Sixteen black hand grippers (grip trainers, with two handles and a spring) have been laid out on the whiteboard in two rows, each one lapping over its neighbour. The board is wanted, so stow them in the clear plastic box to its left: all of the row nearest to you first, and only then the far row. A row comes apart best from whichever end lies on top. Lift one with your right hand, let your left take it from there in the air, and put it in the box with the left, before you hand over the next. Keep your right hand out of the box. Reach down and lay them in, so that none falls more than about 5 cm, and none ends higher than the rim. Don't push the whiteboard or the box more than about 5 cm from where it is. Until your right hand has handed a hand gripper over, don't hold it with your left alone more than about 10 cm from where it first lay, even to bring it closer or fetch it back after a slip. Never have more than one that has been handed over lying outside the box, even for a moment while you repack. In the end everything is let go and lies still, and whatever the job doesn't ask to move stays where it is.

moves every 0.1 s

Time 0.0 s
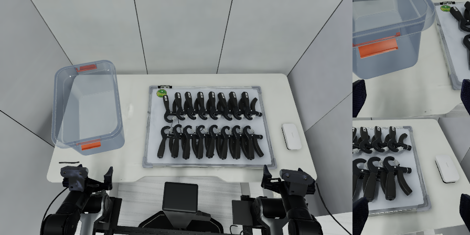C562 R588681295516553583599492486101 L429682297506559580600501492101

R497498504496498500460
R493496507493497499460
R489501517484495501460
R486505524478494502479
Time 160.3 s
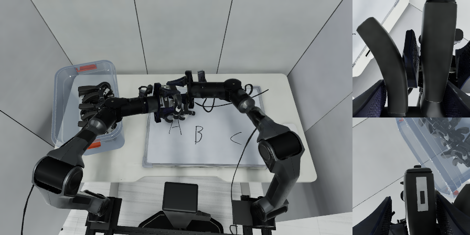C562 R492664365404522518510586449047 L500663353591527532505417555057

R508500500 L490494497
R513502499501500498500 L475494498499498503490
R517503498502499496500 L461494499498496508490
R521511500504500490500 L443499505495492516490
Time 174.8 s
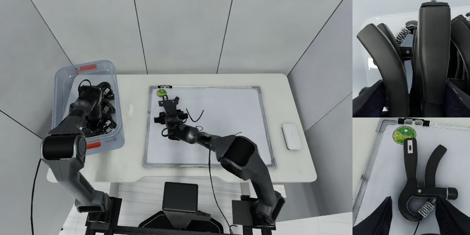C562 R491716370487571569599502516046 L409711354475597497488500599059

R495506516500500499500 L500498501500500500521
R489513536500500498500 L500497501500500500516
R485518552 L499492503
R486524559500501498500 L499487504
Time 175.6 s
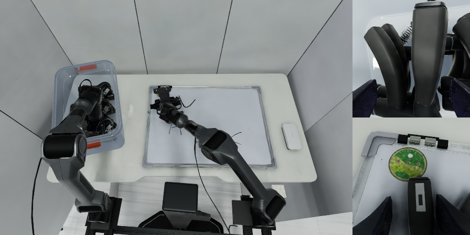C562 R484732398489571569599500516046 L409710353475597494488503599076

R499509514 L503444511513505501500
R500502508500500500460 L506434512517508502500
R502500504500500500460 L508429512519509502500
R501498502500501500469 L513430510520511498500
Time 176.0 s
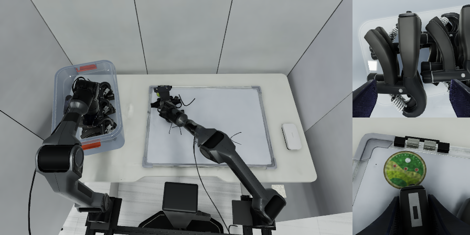C562 R484734400489571569599499516028 L411695356475596510496489599076

R500499500500500500473 L517433507521512495500
R501493500500500500473 L525442503519513489500
R501489499499501500473 L533448500518514484500
R502477497499501501490 L541456498517516478508
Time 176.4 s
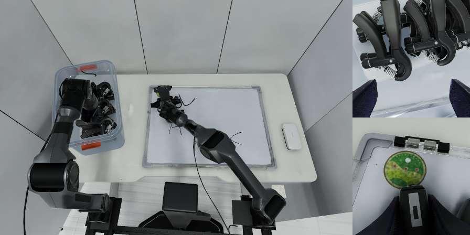C562 R484734400489572569599499516028 L420681355491596527507474596078

R504464495 L547461496517517474508
R504449491495503508490 L551463496518518471505
R504438488493504514490 L554465495519518470500
R502435482486507523490 L555464495521517469500
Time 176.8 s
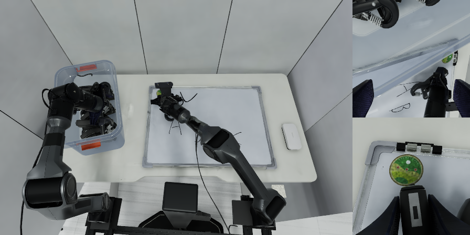C562 R484725397487575565599505514028 L434675353524591535513461591084

R503438478481508529490 L556463495522516469500
R502441474477510534490 L556462495523515469500
R500443470475510538490 L556460495523514469500
R497442469474510539490 L553460495523511470500
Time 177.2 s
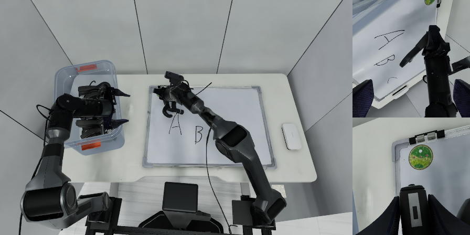C562 R485707388464580548589544493028 L455669349564565541508442581084

R496440468474509540490 L550459496523509470500
R495438468474509541490 L541462496520506475500
R495437467474509541490 L534465496518504478500
R495437468474509541490 L523470497515502485500
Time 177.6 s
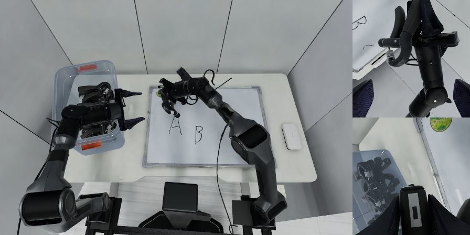C562 R484692379436570531561571465028 L469663347582538543494431572084

R495436469474509541490 L516474498512501489500
R496439473477508538490 L508477499510500494500
R498443477479508534490 L504480499508500497500
R499453482485506526490 L502483498507500499500
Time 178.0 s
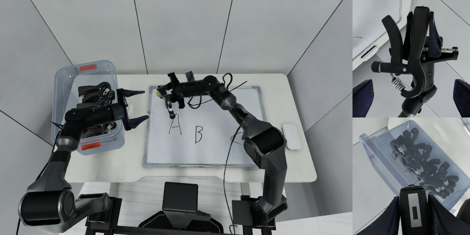C562 R482677371416549525526575440028 L471661348584530545489429569084

R500462486490504519490 L501484498507500500500
R500472491495502512490 L501484498507500500500
R500479495499500507490 L500484498507500500500
R500482497501500505490 L500486499505500500500
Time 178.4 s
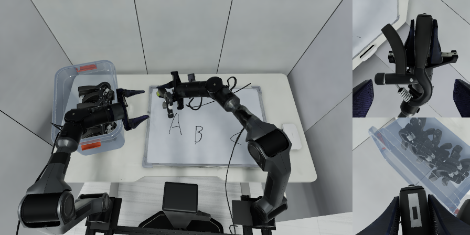C562 R482673369412541525516573434028 L471660347584529545489427568084

R500484497501500504490 L500490500504500500500
R500484497501500504490 L500493501
R500484497501500503490 L500496501
R500486498501500503490
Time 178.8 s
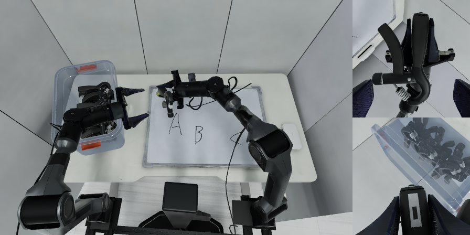C562 R482671369412540525514574434028 L472657347584527546488425565084

R500491499
R500495500
R500497500
hold
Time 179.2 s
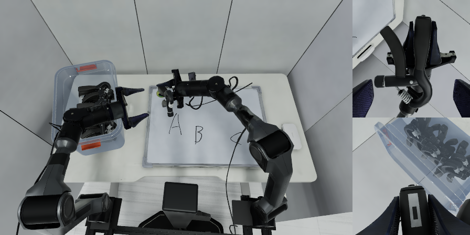C562 R482669369411538526513574434028 L472657347584527546488425565084

hold
L507502503
L515504507502500500500
L530509514504500500500
L540514521505500500500
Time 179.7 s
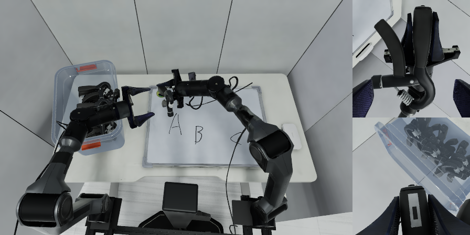C562 R482669369411538526513574434028 L478657349586525546489422562084

L542519524503499501500
L540520523
L529515518
L520511513
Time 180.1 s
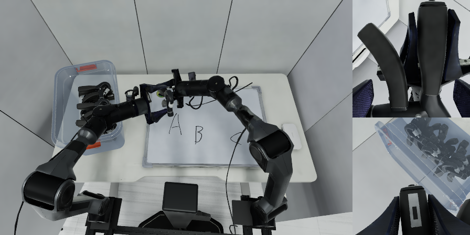C562 R482669369411538525513574434028 L491662355585524547489420560084

L509508508500500501460
L504506504500500501460
L502506503499500501460
L501505502499500501460
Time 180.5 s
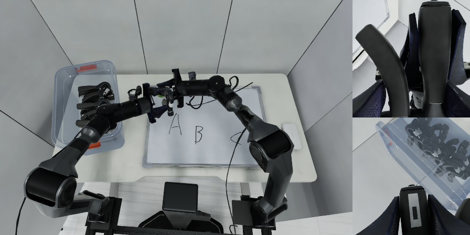C562 R482668369411538526513574434028 L492662356585524548490420559058

L501505502499500501460
L501505502499500501460
R500502499 L501505502
L500505501
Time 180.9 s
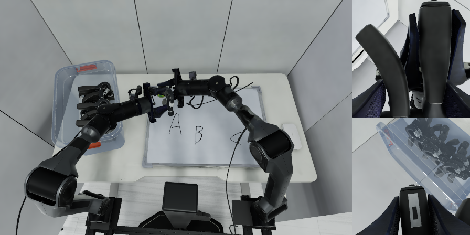C562 R483668369411538526513575435028 L492662356585524547490420559058

R500502500500500500519 L500504501
R500501500500500500520 L499504501
R500501500500500500516 L499504501
R499502498
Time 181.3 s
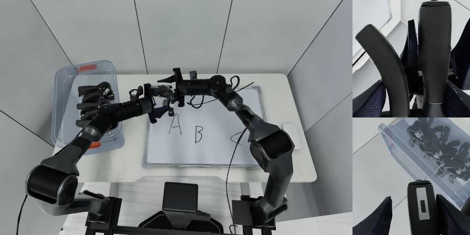C562 R483668370411538527512575435046 L493664356584526547491421560058

R498502498 L499498499
R498503498 L499497499
R498503498 L500497499
R499503498 L500498498
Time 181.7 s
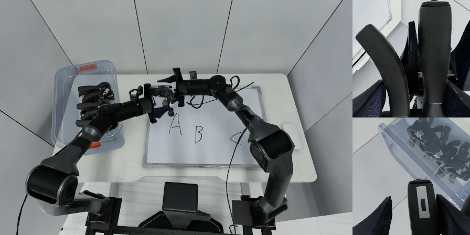C562 R483668370411538527512575435046 L493664356584526547491421560058

R499502498 L500498499
R501501498 L495496497
R503500498 L490494496
R508498497 L476493497500499504490
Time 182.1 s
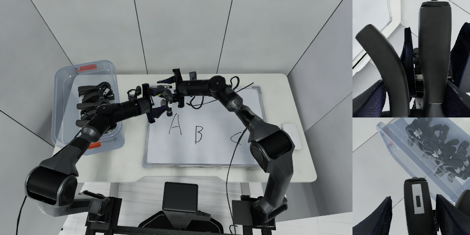C562 R483668369411538526513574434046 L490664357583527548491420560058

R513496498 L465492497499499507490
R520492498 L449495502496496514490
R525490499 L438497507494494520490
R529490500 L428501513490490527490
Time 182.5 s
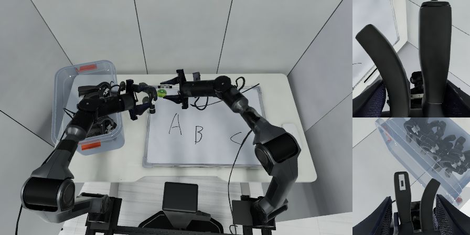C562 R486666366411538524513574434046 L475663359577538551499421561058

R529490499 L421505517487487531490
R527492499 L417510519484482533490
R525493499 L414517521482479534490
R520495500 L413524522480475535490
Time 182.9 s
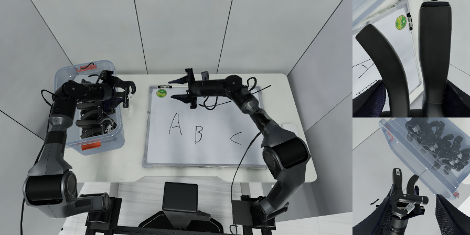C562 R495662364410537525513574434046 L446665366543572554517435574058

R516497501 L412526523480472535490
R511499503 L414527522481469534490
R508500504 L416528520483468533490
R507501505 L430536516484470528490
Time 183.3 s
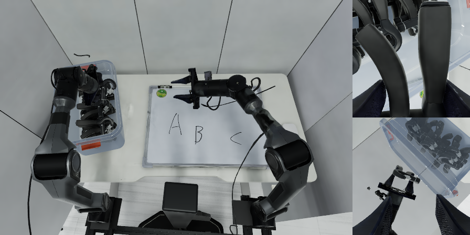C562 R496661363410537524513574434046 L419675374496590543511458590058

R506501505 L441543513484473523490
R506501505 L458553507484477514490
R506501505 L471558503484481508490
R505501504 L483553500487486503490
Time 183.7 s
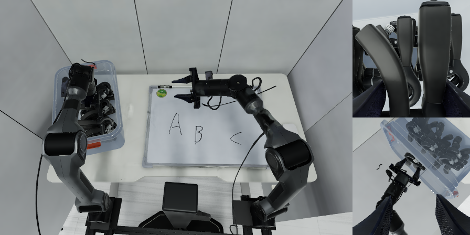C562 R497661364411537525512574434046 L407692377473594522495476597058

R503501502 L488547498491490502490
R501501501 L492533498495494501490
L494525499498496502490
L495516502
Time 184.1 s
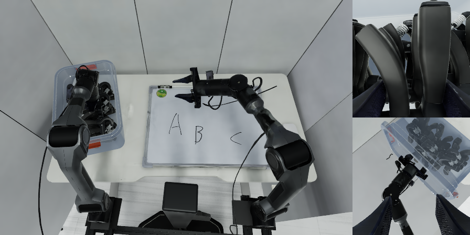C562 R498661364411537525512575435046 L405703375472595513489483598057

L496511502
L497506502
L497504502
L497503502
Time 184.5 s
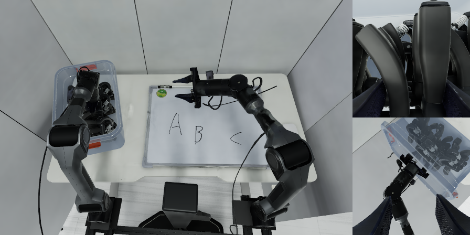C562 R498661364411537525513575435046 L405705376472595513488483598057

L497503502
L497503502
L497503501
L498502501
hold
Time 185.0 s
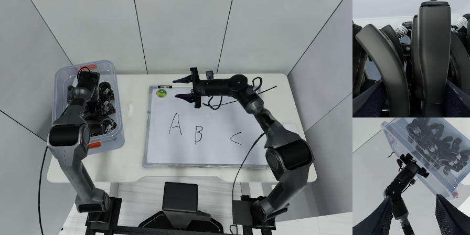C562 R498661364411537525513575435046 L404705376470595514488482598057

hold
hold
hold
L500499500500500500520
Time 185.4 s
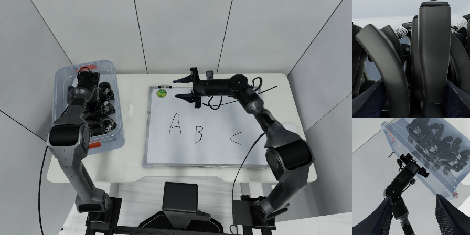C562 R498661364411537525513575435046 L404705376470594514488482598059

L500499499500500500520
L500498499500500500516
L500498499
L500494499
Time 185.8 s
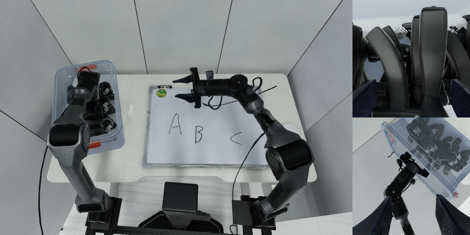C562 R498661364411537525513575435046 L404705376470594514488482598076

L501490500
L504478501502502500500
L507468502503504500500
L515453502506507501500
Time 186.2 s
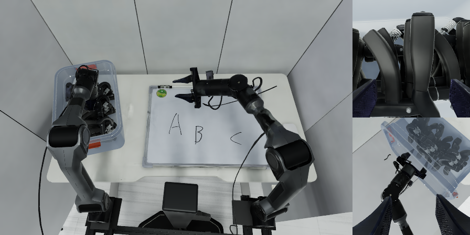C562 R498661364411537525513575435046 L404700378470594518489478597076

L523442503509510501500
L528441502511511501500
L528445501512511501500
L522459499509509501500
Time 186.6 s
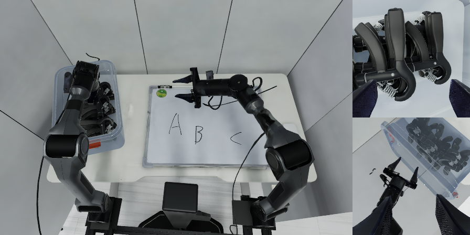C562 R498661364411537525513575435046 L412682379471590533500466594076

L517470499507507501500
L509482498503505501500
L505490498501503500500
L503493498
